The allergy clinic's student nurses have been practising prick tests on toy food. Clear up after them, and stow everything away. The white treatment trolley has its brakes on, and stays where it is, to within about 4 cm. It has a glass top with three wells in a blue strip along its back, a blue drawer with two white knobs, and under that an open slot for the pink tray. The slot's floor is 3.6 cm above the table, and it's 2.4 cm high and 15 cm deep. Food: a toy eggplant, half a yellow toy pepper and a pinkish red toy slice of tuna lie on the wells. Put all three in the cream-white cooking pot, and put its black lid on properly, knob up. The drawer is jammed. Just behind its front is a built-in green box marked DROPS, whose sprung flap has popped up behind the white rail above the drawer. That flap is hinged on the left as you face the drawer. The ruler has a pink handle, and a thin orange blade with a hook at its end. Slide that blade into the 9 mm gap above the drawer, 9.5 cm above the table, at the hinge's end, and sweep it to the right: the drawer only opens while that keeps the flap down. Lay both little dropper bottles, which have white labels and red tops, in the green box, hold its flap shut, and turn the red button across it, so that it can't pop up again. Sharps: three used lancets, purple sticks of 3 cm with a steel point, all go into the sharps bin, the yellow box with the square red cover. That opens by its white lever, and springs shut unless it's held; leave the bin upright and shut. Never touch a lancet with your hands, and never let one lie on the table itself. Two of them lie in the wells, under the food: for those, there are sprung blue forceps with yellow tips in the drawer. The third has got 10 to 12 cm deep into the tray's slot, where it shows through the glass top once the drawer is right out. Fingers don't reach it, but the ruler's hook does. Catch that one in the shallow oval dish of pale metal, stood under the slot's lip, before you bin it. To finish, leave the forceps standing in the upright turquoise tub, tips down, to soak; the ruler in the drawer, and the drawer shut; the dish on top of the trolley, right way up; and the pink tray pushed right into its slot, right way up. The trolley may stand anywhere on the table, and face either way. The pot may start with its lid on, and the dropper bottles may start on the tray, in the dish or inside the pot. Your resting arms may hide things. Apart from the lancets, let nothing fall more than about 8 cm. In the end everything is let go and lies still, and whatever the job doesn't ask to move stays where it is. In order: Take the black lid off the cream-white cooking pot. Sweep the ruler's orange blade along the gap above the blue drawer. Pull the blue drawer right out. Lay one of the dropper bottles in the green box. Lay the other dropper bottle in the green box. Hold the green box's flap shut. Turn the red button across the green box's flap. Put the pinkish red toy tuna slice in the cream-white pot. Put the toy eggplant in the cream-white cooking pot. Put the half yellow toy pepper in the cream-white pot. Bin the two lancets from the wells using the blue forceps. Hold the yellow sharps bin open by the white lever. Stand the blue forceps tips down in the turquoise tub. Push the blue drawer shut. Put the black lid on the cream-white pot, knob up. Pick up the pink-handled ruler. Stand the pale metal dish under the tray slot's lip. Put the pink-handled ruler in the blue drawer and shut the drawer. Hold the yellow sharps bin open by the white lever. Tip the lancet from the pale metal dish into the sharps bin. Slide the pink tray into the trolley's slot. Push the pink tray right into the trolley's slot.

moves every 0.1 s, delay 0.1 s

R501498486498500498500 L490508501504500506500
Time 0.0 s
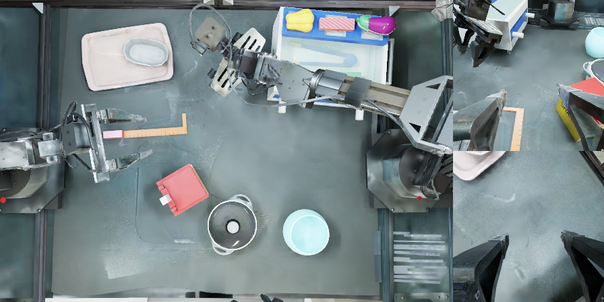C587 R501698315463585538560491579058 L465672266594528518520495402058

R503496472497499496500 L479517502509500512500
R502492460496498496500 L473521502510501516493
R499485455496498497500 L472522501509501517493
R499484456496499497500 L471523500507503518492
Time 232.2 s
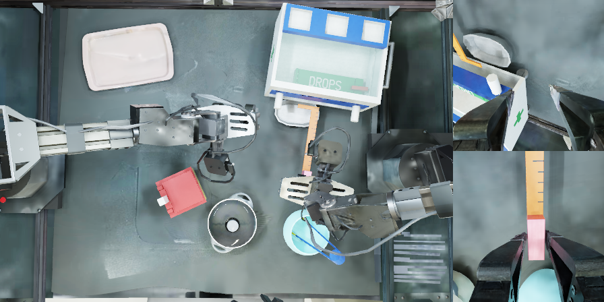C587 R551701244504597524598501483018 L517694282552582525414550515040

R509501529
R512501533501498499490
R514500535501497499490
R515499536500497499490
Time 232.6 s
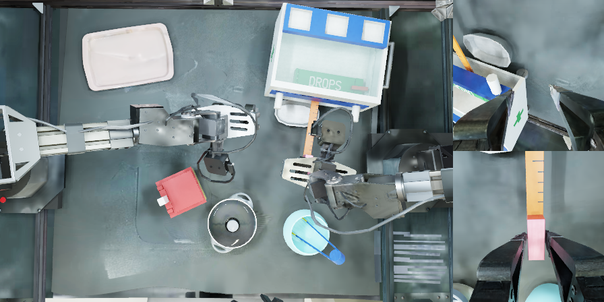C587 R552700253503597524599502483018 L517694282552582525414550515040

R515500536500497499490
R515501535500497499490
R516502534500497499490
R517503534500496498490
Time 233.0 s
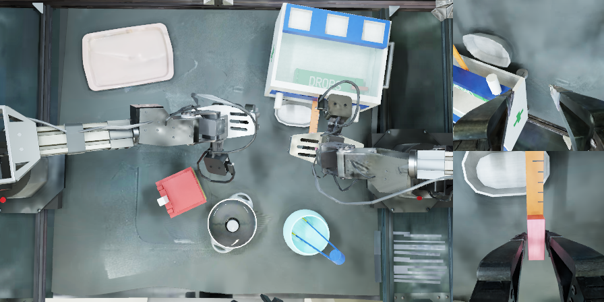C587 R556699268501597524599502487018 L517694282552582525414549515040

R516504534500496499490
R509507529499496499490
R502510523498496498490
R492513513497496498490
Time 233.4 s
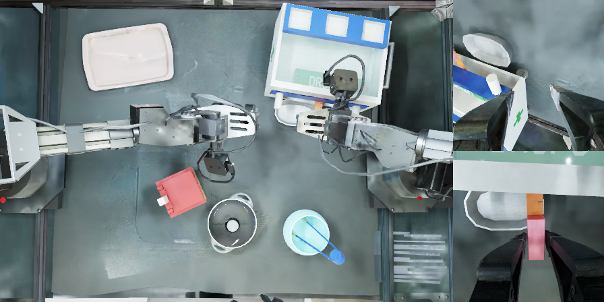C587 R560700279501597524600501491018 L517694282552582525414549515040

R482514507497496499490
R485509502498497501490
R492505500
R498501489
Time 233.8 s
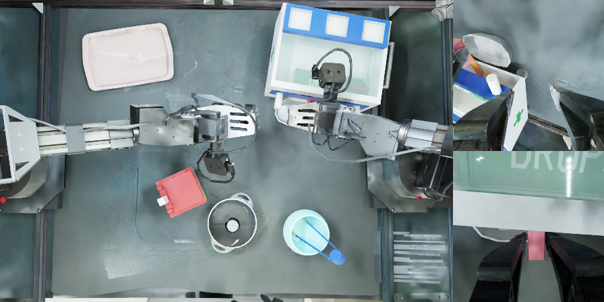C587 R556703281501598522600500494018 L517694282552582525414549515040

R499500478
R499500470
R502502467
R505503468
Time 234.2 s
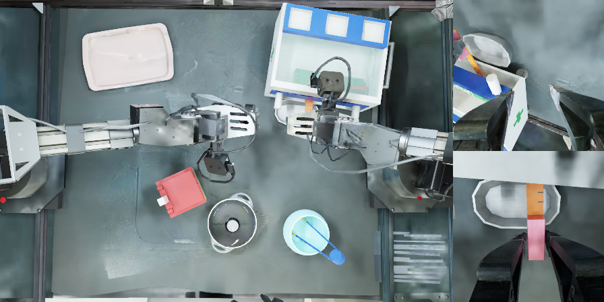C587 R554702274500598522600502493018 L517694282552582525414549515040

R505503468
R505503468
R505503468
R505503468
